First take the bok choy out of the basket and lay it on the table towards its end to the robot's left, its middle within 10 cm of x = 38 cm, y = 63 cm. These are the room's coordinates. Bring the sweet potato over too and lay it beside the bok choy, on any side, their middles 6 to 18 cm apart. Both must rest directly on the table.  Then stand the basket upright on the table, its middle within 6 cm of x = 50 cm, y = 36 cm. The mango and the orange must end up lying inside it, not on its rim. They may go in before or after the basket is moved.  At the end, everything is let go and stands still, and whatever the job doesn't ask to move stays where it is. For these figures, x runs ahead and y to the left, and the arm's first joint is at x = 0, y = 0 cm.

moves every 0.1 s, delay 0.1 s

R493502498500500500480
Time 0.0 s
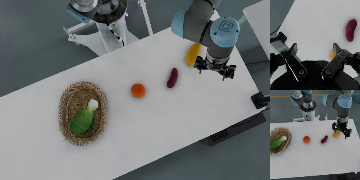C582 R579712295522595480589472464088

R486503496500500500480
R466507492501500500480
R452510488501500501500
R435514484502501502500
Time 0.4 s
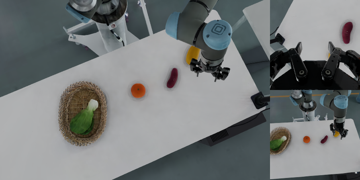C582 R571714293522596480589472464068

R431515483502502503500
R426515482503503503500
R427515482504502504500
R426515482505502504500
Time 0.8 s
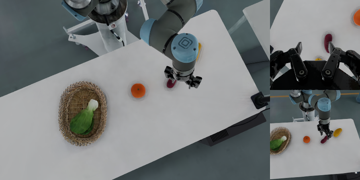C582 R546719287518597483589477461068

R427516483505502504500
R426516483504503504500
R427516482504502504500
R427516482504502504500
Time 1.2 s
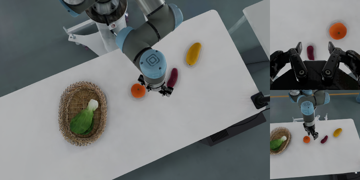C582 R519725280512598488589484457068

R427517482505502504500
R426517483505503504500
R426517482505503504500
R427517482504502504500
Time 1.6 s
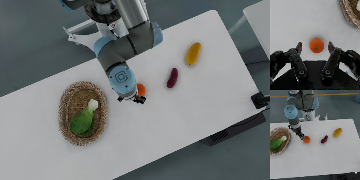C582 R492731273507600493588491454068

R428517482504502504500
R428519482504502504500
R428520482504502503500
R434523483502501502500
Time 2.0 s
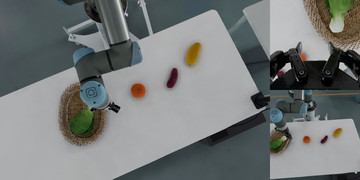C582 R466738266502600498587498451068

R441524485
R462522490
R477518494
R493510498
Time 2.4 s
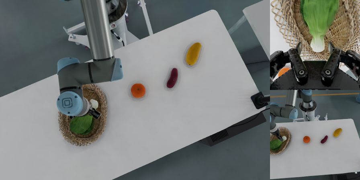C582 R447746262501600499587499450068

R496505500
R500501500
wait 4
R499505502501501500500
R499509503
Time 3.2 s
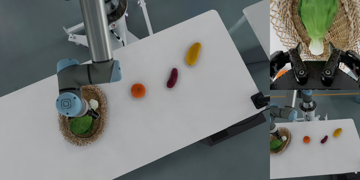C582 R446748261501600499587499450068

R499513503
R500514502
R500515501
R500515501
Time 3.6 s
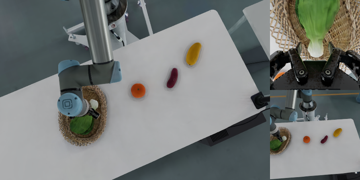C582 R446752262500600500586500450068

R500515500
R500515501
R500515500
R500515501
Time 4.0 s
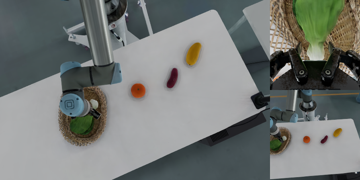C582 R446757262500600500586500450068

R500514500
R500513501
R500508500
R500504501
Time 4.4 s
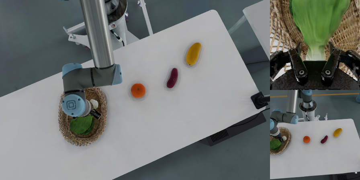C582 R446762262500600500586500450068

hold
hold
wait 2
R500499500500501500460
R500499500500501500460
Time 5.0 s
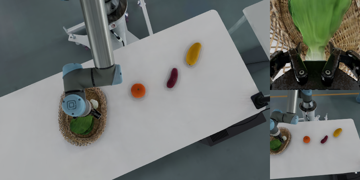C582 R446763262500600500586500450068

R500499500500500500460
R500499500500500500460
R500499500500500500460
R500499500500500500460
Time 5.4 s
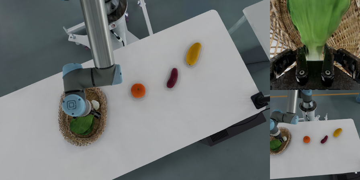C582 R446763262500600500586500449041

R500499499500500500460
R500493499
R500486499
R501467500
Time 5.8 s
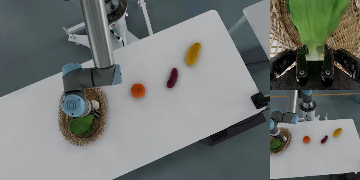C582 R446761262500600500586500449041

R502453501
R516447504
R528451508
R549463514
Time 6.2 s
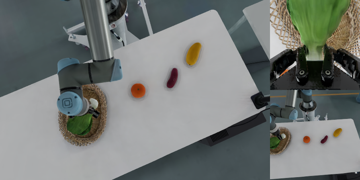C582 R448746263500600500586500449041

R559472518
R569487521
R570493522
R571501523
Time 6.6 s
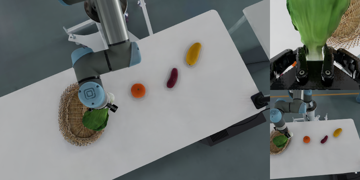C582 R470736270501600500586500449040

R571504522
R570507522
R570508522
R570508522
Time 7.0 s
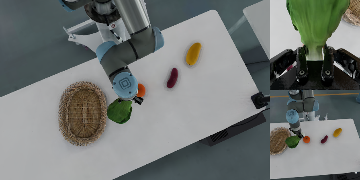C582 R493737277501600500586500449040

R571508522
R570509522
R571508521
R571508521
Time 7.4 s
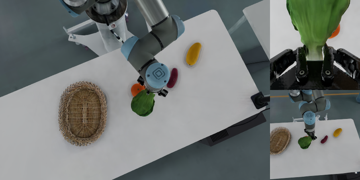C582 R521740286501600500586500449040

R571508521
R571508521
R570508521
R571508522
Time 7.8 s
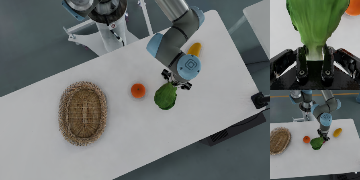C582 R547743294501600500586500449040

R570508522
R571508522
R570509521
R570511522
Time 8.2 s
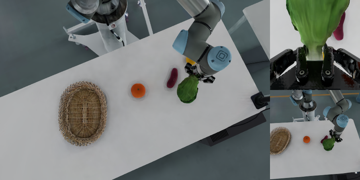C582 R573745302501600500586500449040

R569512522
R570515522
R569518521
R559526518
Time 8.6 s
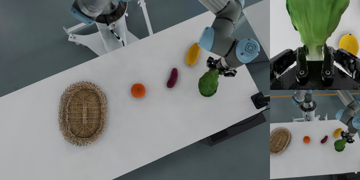C582 R599749311501600500586500449040

R549531516
R528531509
R515528504
R502522500
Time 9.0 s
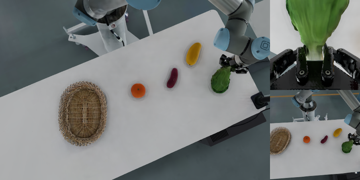C582 R614759316501600500586500449040

R500519501
R499510501
R500506501
R500502501
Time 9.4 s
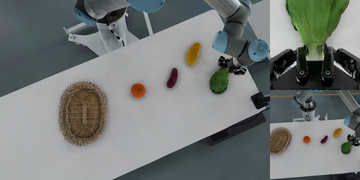C582 R615764316501600500586500449040

R500502501
R500502500
R499502500
hold
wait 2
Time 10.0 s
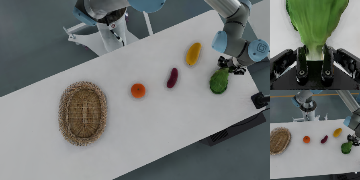C582 R615765316500600500586500449040

hold
R500500500500500500528
R500500500500500500528
R500500500500500500528
R500500500500500500522
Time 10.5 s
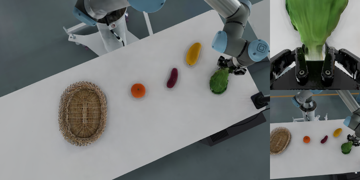C582 R615765316500600500586500449052

R500500500500500500509
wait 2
R500492500
R500485500
R496471499
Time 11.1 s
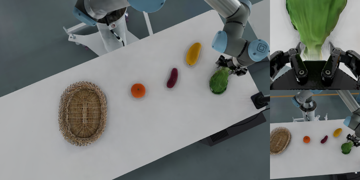C582 R614764316500600500586500449068

R492463498
R471464494500498500500
R454470490500496500500
R435482487500494500500
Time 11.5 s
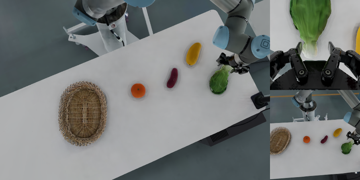C582 R611754315500600500586500450068

R431488486500493500500
R426497486499493500500
R426500486499493500500
R426504486499493500500
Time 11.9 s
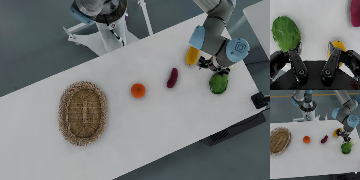C582 R583749310500600500591500458068

R426506486500493500500
R433510487500495500500
R440513489500497500500
R462515493
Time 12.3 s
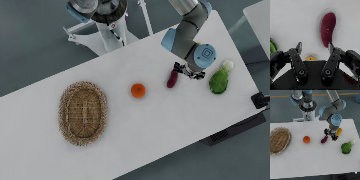C582 R559752305500600500594500465068

R477515496
R493509498
R496504499
hold
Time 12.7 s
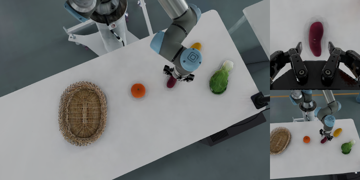C582 R549757303500600500594500466068

hold
R500504499500500499500
R500509499
R499513499
R499514500
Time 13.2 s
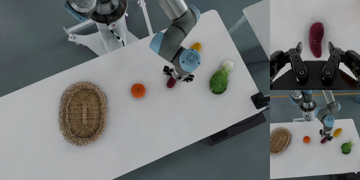C582 R549758303500600499594499466068

R499515500
R500515501
R500514501
R500512500
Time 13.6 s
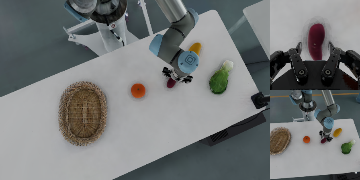C582 R549764303500600499594499466068

R500508500
R500503500
hold
hold
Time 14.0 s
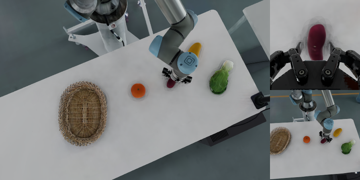C582 R549766303500600499594499466068

R499500501501500499460
R500500501501500499460
R500500500500500500460
R500499500500500500460
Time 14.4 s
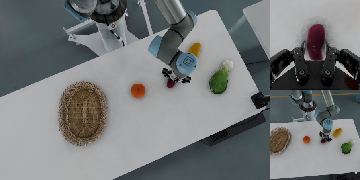C582 R549766303501600500594499466045

R500499500500500500461
R500499500500500500462
R500500500500500500462
hold
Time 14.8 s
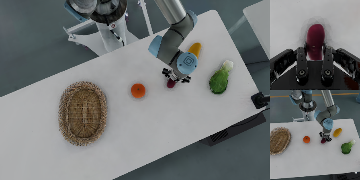C582 R549766303501600500594499466039

R501492500
R500485499
R510472496
R520465492
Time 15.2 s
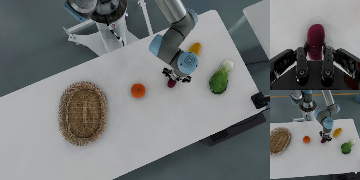C582 R549762303501600500594499466039

R542464484
R555469478
R567477473
R568482473
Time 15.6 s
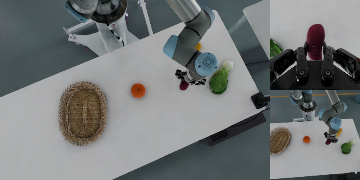C582 R564750297501600500594499466039

R570488473
R570491473
R570496473
R571499472
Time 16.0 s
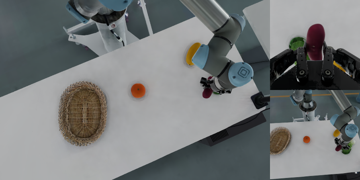C582 R587745288501600500594499466039

R569510473
R567519474
R551534480
R538543485
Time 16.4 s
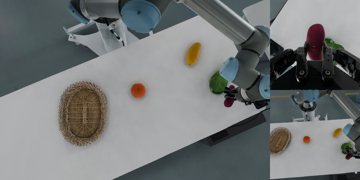C582 R612747278501600500594499466039

R517544493
R509536497
R500525501
R500520501
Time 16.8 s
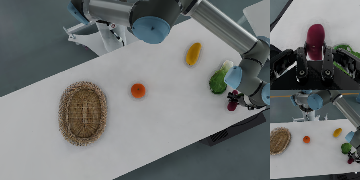C582 R622762274501600500594499466039

R499511501
R500507500
R499503501
R500503500
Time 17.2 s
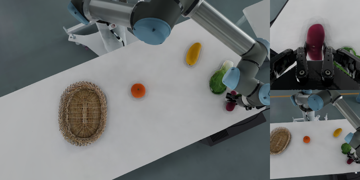C582 R622765274501600500594499466039

hold
hold
hold
hold
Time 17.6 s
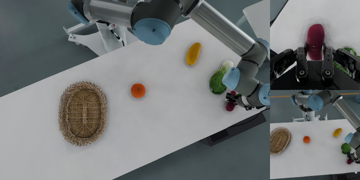C582 R622765274501600500594499466039

R499501501500500500530
R500500501500500500530
R500499500500500500530
R501497499500500500522
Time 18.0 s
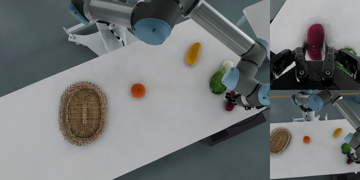C582 R622766274501600500594499466052

R500499500500500500509
hold
hold
hold
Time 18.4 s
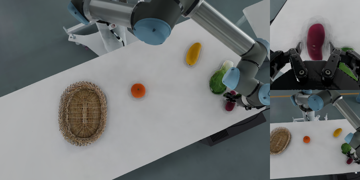C582 R622766274501600500594499466068

hold
R500492500500500500520
R500486500500500500520
R498473503500500500520
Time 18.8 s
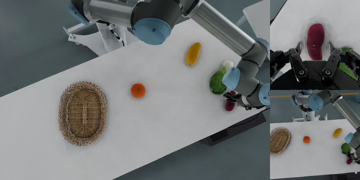C582 R622765274501600500594500466068

R495466506499500500506
R483465522
R473472536
R463481550500502500500
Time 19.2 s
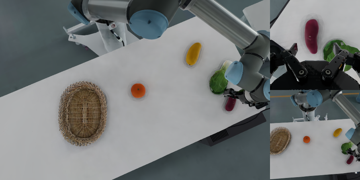C582 R618754279500600500594499466087

R460487555
R456495559500503500500
R457497559500503500500
R456501558500504500500
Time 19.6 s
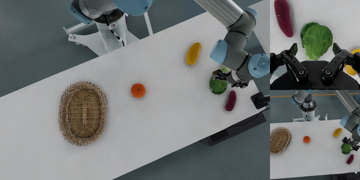C582 R605749296500600500593500464087

R457502558500503500500
R456505558500503500500
R457506558
R461510553
